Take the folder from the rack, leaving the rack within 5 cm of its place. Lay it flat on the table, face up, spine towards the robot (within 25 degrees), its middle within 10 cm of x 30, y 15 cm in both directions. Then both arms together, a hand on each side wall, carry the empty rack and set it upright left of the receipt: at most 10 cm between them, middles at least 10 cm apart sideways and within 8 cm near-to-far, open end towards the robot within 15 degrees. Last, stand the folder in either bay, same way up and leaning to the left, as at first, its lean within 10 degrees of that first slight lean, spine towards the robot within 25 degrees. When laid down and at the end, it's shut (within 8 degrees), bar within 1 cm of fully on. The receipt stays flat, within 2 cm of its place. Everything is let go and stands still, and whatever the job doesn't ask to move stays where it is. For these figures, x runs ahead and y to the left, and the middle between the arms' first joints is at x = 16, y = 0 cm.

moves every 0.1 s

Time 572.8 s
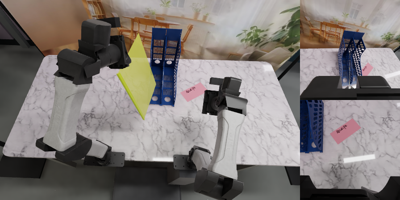C560 R572677334507586550599499486050 L485619359537552577592471475003

R498487508507498500500 L503505503
R498487507507498500500 L503504503
R498487507506498500500 L502504503
R498489505506498500500 L501502502
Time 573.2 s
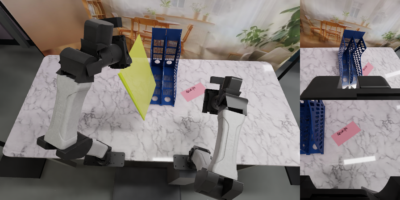C560 R572676335507585552599500487050 L485620359536554576593471476003

R499492503504498500500
R499496501
R500498500
hold
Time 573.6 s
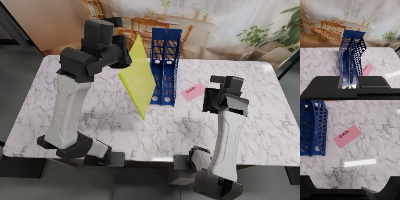C560 R572674336506583555599500489050 L485620359536554576593471477003

hold
hold
L504501504501500502498
L508501507502499503498
L513502515503498506498
